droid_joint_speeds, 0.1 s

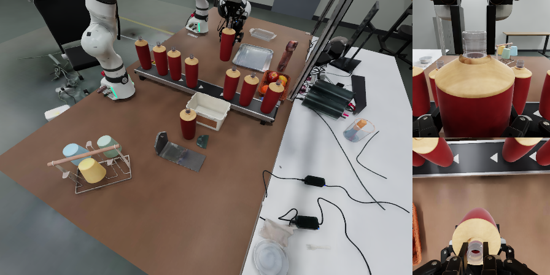R joints 28 23 20 -76 -8 98 137, 485 -73 369, 0 0 -100, -100 -3 0, 23. L joints -20 28 -27 -105 -104 141 138, 486 -81 277, 2 -97 -26, -100 -3 1, 78. Camera 835 -1113 772, -22 55 -81, 89 45 6

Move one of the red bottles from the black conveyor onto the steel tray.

[0.02, 0.02, 0.00, 0.02, 0.00, 0.00, 0.01, 0.33, 0.01, -0.03, -0.01, -0.04, -0.03, 0.00, 0.03, 0.57]
